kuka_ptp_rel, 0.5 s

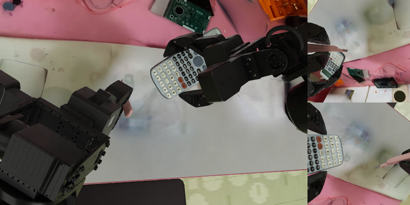R joints -30 -44 56 -127 31 35 73, 362 -54 84, 13 38 -91, 86 41 30, 77. L joints 28 1 1 -147 120 23 85, 292 68 164, 42 -52 -74, 71 -32 63, 16. Camera 150 198 731, 23 -30 -93, -7 -95 29

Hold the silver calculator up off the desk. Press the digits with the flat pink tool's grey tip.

R: PTP_REL {A1 -0.03, A2 0.03, A3 0.09, A4 -0.01, A5 0.02, A6 0.09, A7 -0.02}
R: GRIP(60.7)
L: PTP_REL {A1 -10.34, A2 6.37, A3 -16.17, A4 2.49, A5 -0.36, A6 -35.14, A7 2.92}
L: GRIP(1.8)
